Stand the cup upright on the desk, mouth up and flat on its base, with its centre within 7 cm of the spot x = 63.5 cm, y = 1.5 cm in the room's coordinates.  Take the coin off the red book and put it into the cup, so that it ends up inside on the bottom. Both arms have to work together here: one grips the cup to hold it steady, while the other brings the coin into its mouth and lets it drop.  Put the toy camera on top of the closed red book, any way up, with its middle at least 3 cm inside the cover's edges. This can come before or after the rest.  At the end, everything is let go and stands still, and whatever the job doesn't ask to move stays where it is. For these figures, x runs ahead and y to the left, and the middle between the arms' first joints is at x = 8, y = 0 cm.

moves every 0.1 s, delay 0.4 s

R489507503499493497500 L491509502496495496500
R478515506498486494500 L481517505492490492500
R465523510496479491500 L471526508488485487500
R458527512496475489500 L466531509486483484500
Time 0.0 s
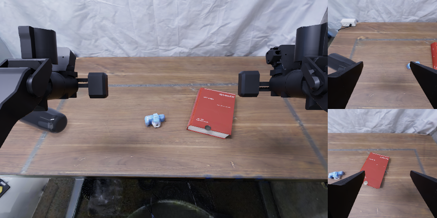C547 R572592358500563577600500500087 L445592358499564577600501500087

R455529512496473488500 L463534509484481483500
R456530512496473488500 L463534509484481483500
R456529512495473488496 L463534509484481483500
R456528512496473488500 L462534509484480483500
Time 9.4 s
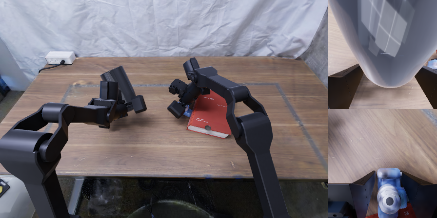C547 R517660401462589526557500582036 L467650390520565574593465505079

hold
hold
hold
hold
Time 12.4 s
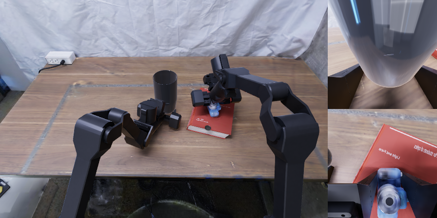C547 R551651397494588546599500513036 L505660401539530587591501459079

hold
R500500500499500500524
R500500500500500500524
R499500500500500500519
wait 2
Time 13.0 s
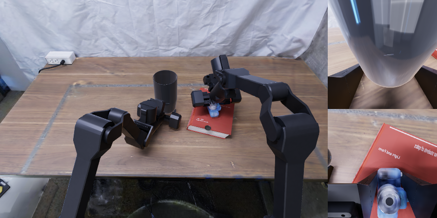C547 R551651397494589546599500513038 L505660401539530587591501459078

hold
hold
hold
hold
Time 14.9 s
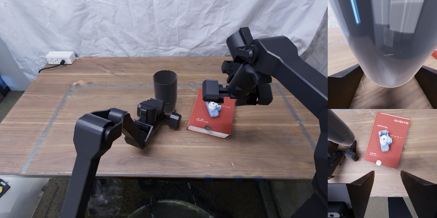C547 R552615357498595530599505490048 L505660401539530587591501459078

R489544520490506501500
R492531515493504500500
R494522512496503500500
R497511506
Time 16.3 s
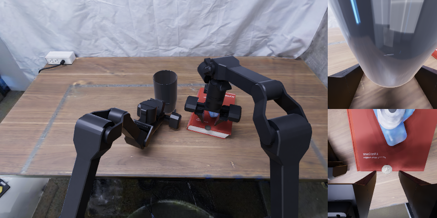C547 R544648367500600500595500469042 L505660401539530587591501459078

R499502499
R500504499
R500505499
R500504499
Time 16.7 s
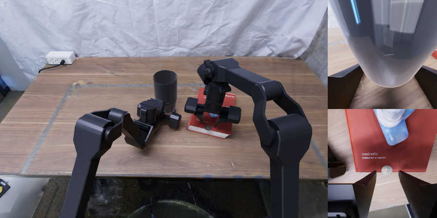C547 R544649367500600500595500469042 L505660401539530587591501459078

R500503500
R500503499
R499503499
R499504499
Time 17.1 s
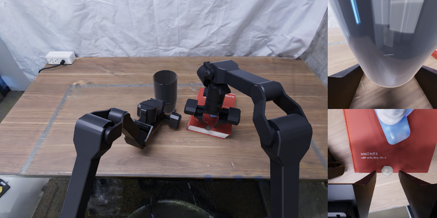C547 R544651366500600500595500469042 L505660401539530587591501459078

R500504500
R500504500
R500503500
R500504500
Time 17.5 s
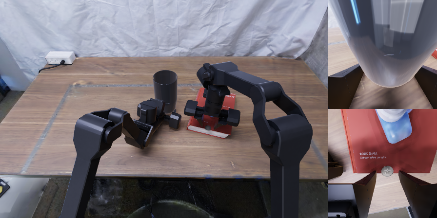C547 R544652366500600500595500469042 L505660401539530587591501459078

R500505500
R500505499
R500500500
hold
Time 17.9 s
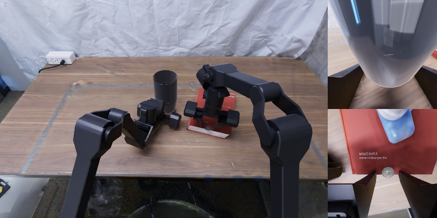C547 R544653366500600500595500469042 L505660401539530587591501459078

hold
hold
R500501500501500500468
R500501500501500500468
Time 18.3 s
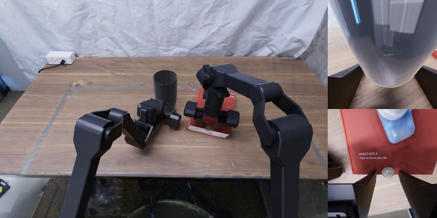C547 R544653366500600500595500469042 L505660401539530587591501459078

R499501500500500500482
R500501500499500500492
R500501500500500500492
R500501500500500500492
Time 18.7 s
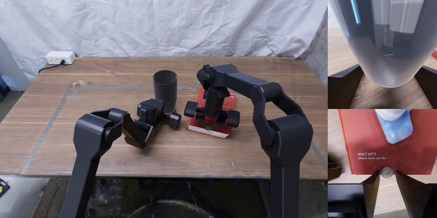C547 R544653366500600501595500468024 L505660401539530587591501459078

hold
hold
hold
hold
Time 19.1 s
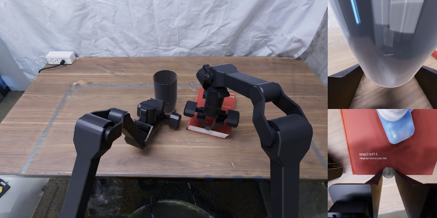C547 R544653366500600501595500468019 L505660401539530587591501459078

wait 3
R500489499
R500477498
R496461501504496500490
R492452501507493501490
R486446502512488501490
R482443503515485501490
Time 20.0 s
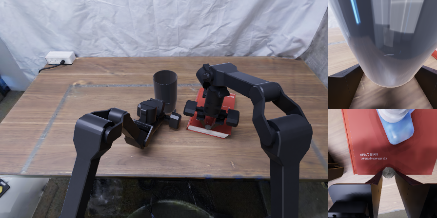C547 R544651366500600501595500468019 L505660401539530587591501459078

R477444507517482501490
R474447510518481501490
R470459520519480501490
R466469527520479501490
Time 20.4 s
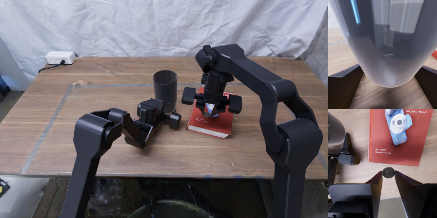C547 R539632367498599512598505480019 L505660401539530587591501459078

R462484535520479501490
R461493540520480501490
R465501538517483500490
R470503534514485500490
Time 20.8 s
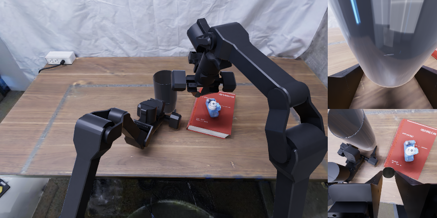C547 R526612375488592537599508513019 L505660401539530587591501459078

R478503524510489501490
R484502518507493501490
R492501509504497500490
R497501503
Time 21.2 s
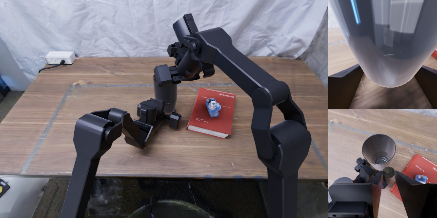C547 R513611388477582553593503536019 L505660401539530587591501459078

hold
hold
hold
hold
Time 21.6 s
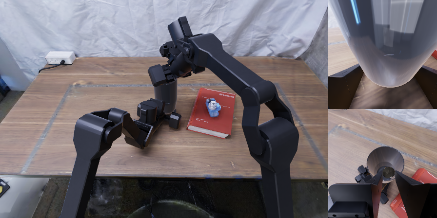C547 R508613394472577557590500544019 L505660401539530587591501459078

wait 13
R496505507501500501490
R491510515502500501490
R490514519502499501490
R491515519
R493513514
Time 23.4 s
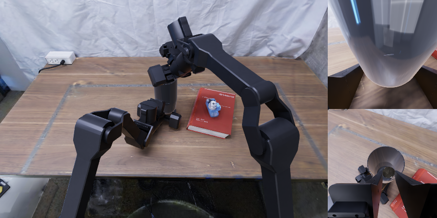C547 R508613394472577557590500544019 L505660401539530587591501459078

R494510510
R497507508
R497505506
R499502503
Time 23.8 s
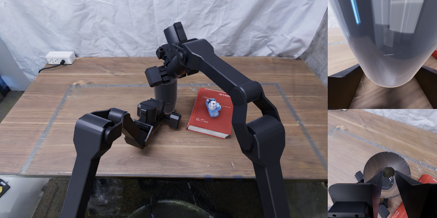C547 R504618401471576559590500544019 L505660401539530587591501459078

hold
R500501500501500500514
R500501500501500500513
R500501500500500500510
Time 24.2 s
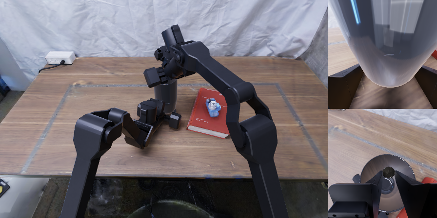C547 R503621404471575559590500544019 L505660401539530587591501459078

hold
hold
hold
hold
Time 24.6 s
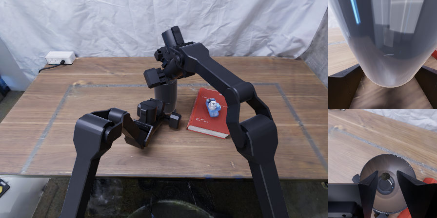C547 R503622404471575559590500544030 L505660401539530587591501459078

hold
hold
hold
hold
